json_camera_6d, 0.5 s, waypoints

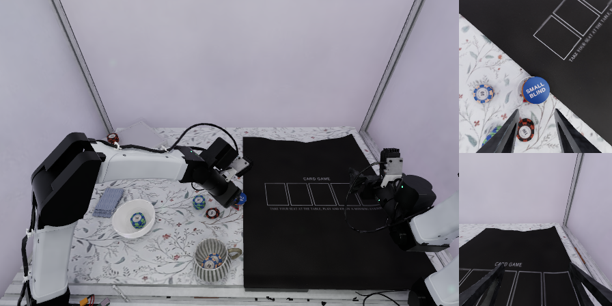R 418 55 753, -4 -56 83, 100 -3 3, 95. L 5 132 764, 40 44 81, 64 50 -59, 50. Camera 680, -2 -74 -67
{"right": {"position": [0.418, 0.055, 0.753], "rotation": [-0.006, -0.830, -0.557, 0.999, -0.029, 0.032], "gripper": 0.095}, "left": {"position": [0.005, 0.132, 0.764], "rotation": [0.661, -0.747, 0.079, 0.636, 0.500, -0.587], "gripper": 0.050}}

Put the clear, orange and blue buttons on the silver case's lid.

{"right": {"position": [0.418, 0.055, 0.753], "rotation": [-0.006, -0.830, -0.558, 0.999, -0.029, 0.032], "gripper": 0.095}, "left": {"position": [0.017, 0.117, 0.760], "rotation": [0.648, -0.761, 0.027, 0.628, 0.514, -0.584], "gripper": 0.050}}
